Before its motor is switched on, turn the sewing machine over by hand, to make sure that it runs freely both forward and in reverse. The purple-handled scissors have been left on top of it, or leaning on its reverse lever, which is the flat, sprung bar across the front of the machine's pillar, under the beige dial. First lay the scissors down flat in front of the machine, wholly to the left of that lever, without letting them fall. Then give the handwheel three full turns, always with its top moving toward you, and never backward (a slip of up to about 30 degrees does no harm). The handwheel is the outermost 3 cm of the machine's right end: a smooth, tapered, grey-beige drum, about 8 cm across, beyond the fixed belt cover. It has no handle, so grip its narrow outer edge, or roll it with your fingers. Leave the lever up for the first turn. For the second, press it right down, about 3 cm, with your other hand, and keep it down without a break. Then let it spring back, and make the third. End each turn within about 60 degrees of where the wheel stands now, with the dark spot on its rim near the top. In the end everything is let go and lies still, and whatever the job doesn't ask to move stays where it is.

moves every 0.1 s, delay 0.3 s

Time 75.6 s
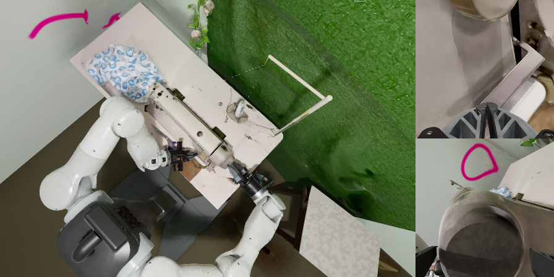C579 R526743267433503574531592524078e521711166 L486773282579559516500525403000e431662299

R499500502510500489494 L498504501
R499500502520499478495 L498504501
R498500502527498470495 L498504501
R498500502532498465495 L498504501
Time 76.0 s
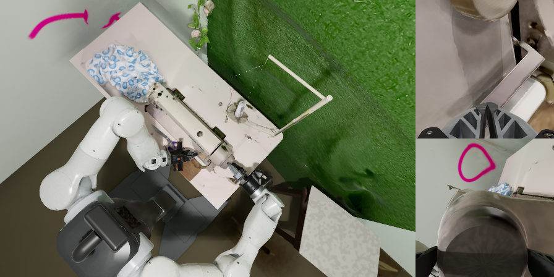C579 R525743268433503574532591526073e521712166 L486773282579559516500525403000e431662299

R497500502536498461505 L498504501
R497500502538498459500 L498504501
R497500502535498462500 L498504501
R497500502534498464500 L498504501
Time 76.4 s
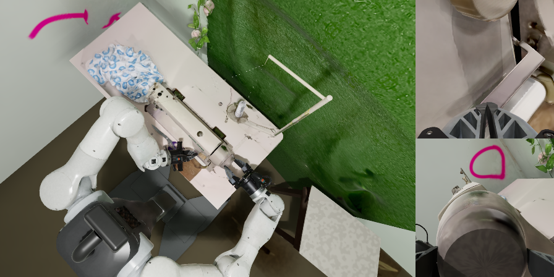C579 R525743268433503574568542560073e520712165 L486773282579559516500525403000e431662299

R497500502529499470500 L498504501
R497500502524499475500 L498504501
R497500502513499487500 L498504501
R497500502503500498500 L498504501
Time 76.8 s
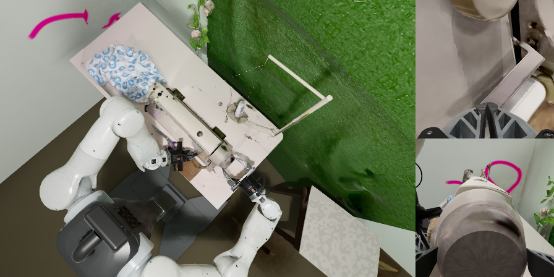C579 R525743268433504574568463563073e519714164 L486773282579559516500525403000e431662299

R497500502 L498504501
R497500502 L498504501
R497500502 L498504501
R497500502 L498504501
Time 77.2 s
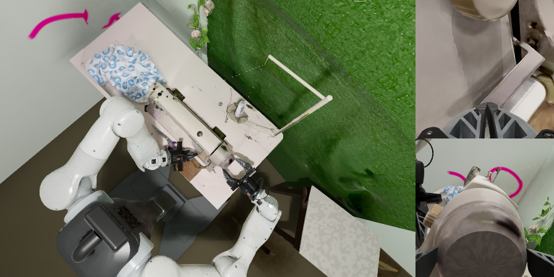C579 R525743268433504574565454561073e518715164 L486773282579559516500525403000e431662299

R497500502 L498504501
R497500502 L498504501
R499500500500499500514 L497500500
R501500498500499500507 L496496500
R504500496488500514505 L495490499
R506500495475502528500 L495486498
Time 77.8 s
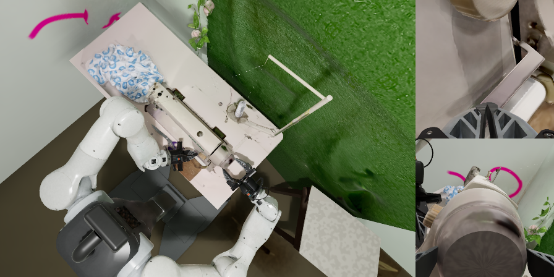C579 R525743268433503574565454561074e519715164 L486773282579559516500526403000e431661299

R505500496467502535500 L497482500
R503500497464501539500 L499479501
R502499499463501541500 L493480501500500500516
R502499500463502541500 L487482499500500500516
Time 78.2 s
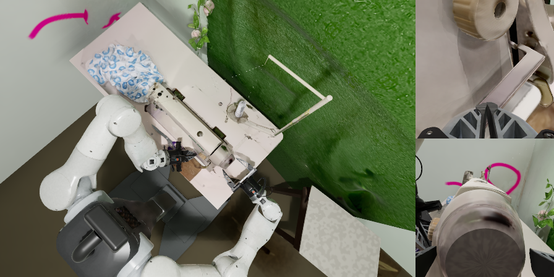C579 R526743266433503574574512566078e520713164 L484767281579560516500526403000e429655299

R500499501463502540500 L479487499500500500536
R499500502463502540500 L476489498500500500526
R497500504476501527500 L473491498500500500538
R495500506488500513500 L473491497500500500526e482496509
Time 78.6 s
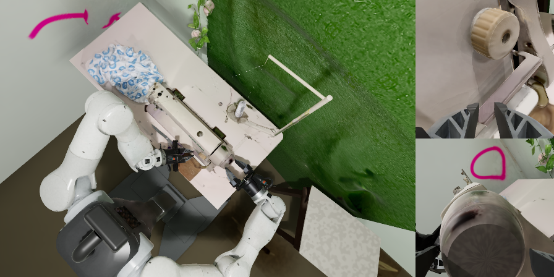C579 R526743266433503574549576542078e521712165 L480760281579559515499526403026e425649299

R495500505495500506489 L476494498500499501528e481498510
R496499503499500502489 L482494499500499500516
R498500502509499490493 L490497499500500500508
R497500501519499479495 L496499500
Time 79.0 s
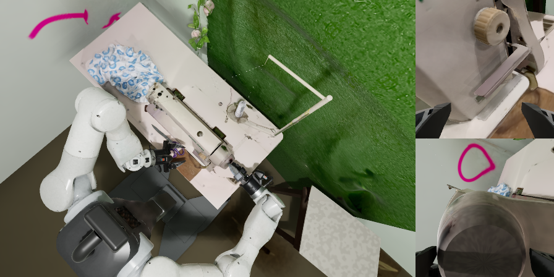C579 R525743268433503574526594520074e521711166 L470757280579559515500526403071e421646300

R497500501527498471495
R497501501531498466500 Le494502504
R496501501534498463506 Le494502504
R496501501536498461500
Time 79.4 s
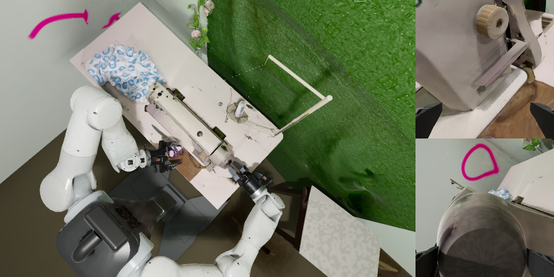C579 R525743268433503574556568547072e521712165 L467756280579560516500526403078e419646301

R496501501534498462500
R497501502532498464500
R497501502527498471500
R497501502523499476500
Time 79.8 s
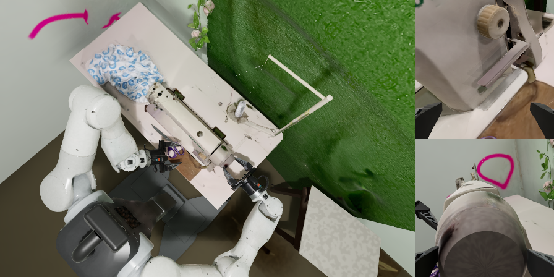C579 R525743268433504574574496567072e520713164 L467756280579559516500526403078e418646302

R499501500512500488514
R501501498502500499508
R504501496488500514506
R506502494476501527500
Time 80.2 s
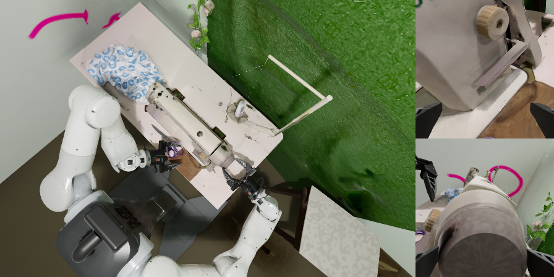C579 R525743268433503574567459562074e519714164 L467756280579559516500526403078e418646302

R505500496469501534500
R503500498464501538500
R502499500464502539500
R502499500464502539500
